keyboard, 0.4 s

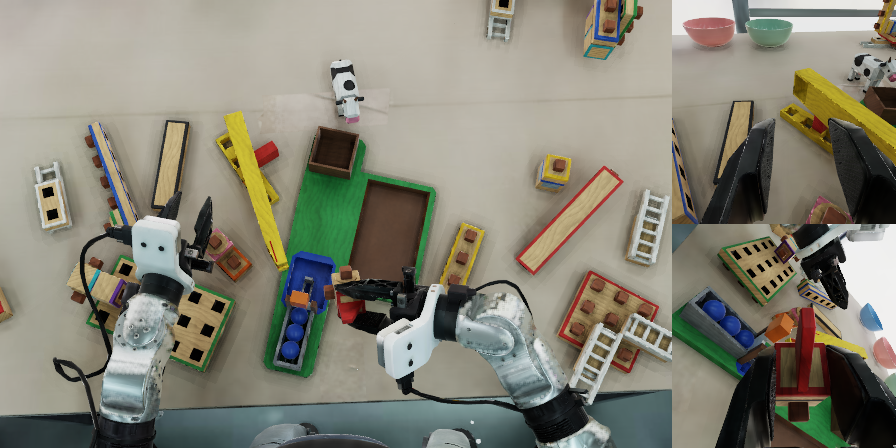R 12 816 168, -92 32 20, -8 -69 72, 31. L -171 829 293, 21 16 96, 98 -6 -21, 34. Camera 928, 0 95 31, 100 0 0

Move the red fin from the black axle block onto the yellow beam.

R> a4 r7 w10 i11 q1 j1 x31 L> d32 r7 s9 i2 e16 l2 x1
